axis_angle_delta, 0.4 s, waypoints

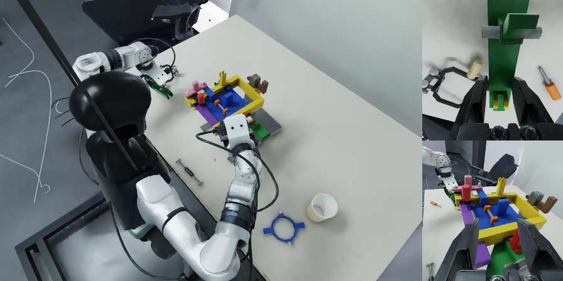R 265 -85 274, 49 85 -17, 87 -47 16, 40. L 268 328 69, 15 -1 -99, -98 -12 -15, 26. Camera -35 -357 824, 34 40 -85, 76 -65 0

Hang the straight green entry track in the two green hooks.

right position: 0.0 0.0 0.0; rotation: -0.22 -0.45 0.87 0.1; gripper: 4.1
left position: 4.7 -8.2 10.1; rotation: -0.31 -0.74 -0.59 32.7; gripper: 0.0
